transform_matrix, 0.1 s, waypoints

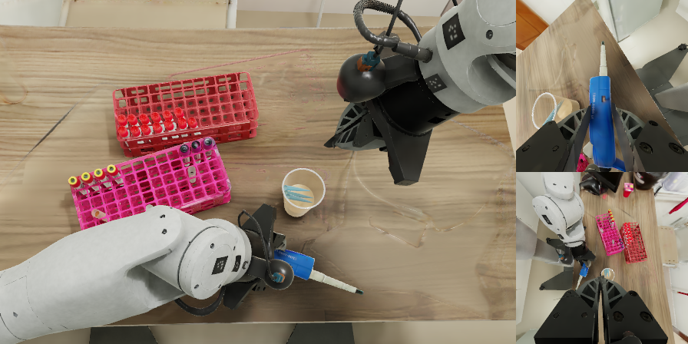R 334 -130 362, 6 40 -92, 100 0 6, 0. L 270 -93 83, 14 -50 -85, -85 37 -36, 33. Camera 100 -14 846, 38 -6 -92, -3 -100 5
right matrix: -0.024 0.998 0.056 0.334 0.919 -0.001 0.395 -0.130 0.395 0.061 -0.917 0.362; gripper: 0.000
left matrix: -0.503 -0.853 0.142 0.270 -0.778 0.375 -0.504 -0.093 0.376 -0.364 -0.852 0.083; gripper: 0.033

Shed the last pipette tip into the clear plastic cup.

right matrix: -0.023 0.998 0.062 0.334 0.918 -0.003 0.397 -0.130 0.396 0.066 -0.916 0.362
left matrix: -0.354 -0.929 0.109 0.273 -0.818 0.251 -0.517 -0.093 0.453 -0.272 -0.849 0.064; gripper: 0.000
